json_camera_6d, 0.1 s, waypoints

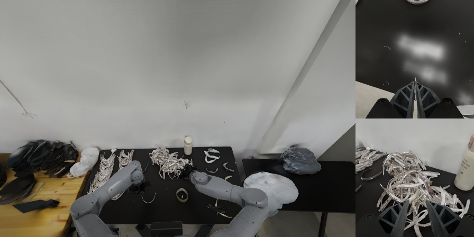R 31 360 1217, -47 -10 88, 84 -36 40, 23. L -245 525 1134, 3 84 53, 93 -22 30, 1. Camera 1277, -2 -71 -71
{"right": {"position": [0.031, 0.360, 1.217], "rotation": [-0.277, -0.926, -0.256, 0.840, -0.363, 0.404], "gripper": 0.023}, "left": {"position": [-0.245, 0.525, 1.134], "rotation": [-0.368, -0.489, 0.791, 0.930, -0.218, 0.297], "gripper": 0.001}}

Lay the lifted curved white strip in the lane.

{"right": {"position": [0.031, 0.330, 1.278], "rotation": [-0.565, -0.800, -0.200, 0.610, -0.568, 0.553], "gripper": 0.024}, "left": {"position": [-0.367, 0.619, 1.135], "rotation": [-0.196, -0.361, 0.912, 0.978, -0.005, 0.209], "gripper": 0.000}}
